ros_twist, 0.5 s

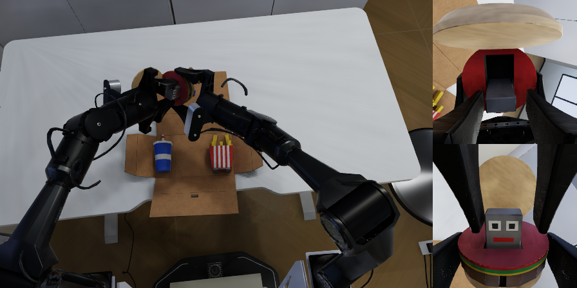R 420 46 206, 62 77 -15, 53 -26 80, 82. L 398 63 231, 60 -57 -56, 51 -26 82, 43. Camera 31 -22 854, 36 -2 -93, -7 -100 -1

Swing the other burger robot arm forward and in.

right_twist: {linear: {x: 0.002, y: -0.001, z: -0.005}, angular: {x: -0.02, y: 0.02, z: 0.00}}
right_gripper: {position: 0.041}
left_twist: {linear: {x: 0.000, y: 0.000, z: 0.001}, angular: {x: -0.01, y: -0.01, z: 0.01}}
left_gripper: {position: 0.046}
